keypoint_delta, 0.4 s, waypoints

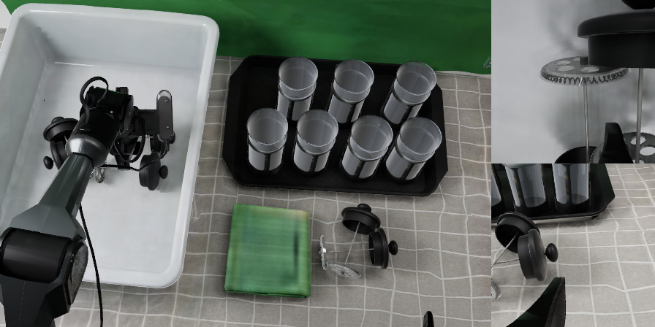R 329 880 136, 8 33 94, 99 4 -10, 100. L -217 939 487, -6 96 28, 5 29 -96, 33. Camera 1014, 0 91 42, 100 0 0

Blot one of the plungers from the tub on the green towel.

L496512503500498507500500498
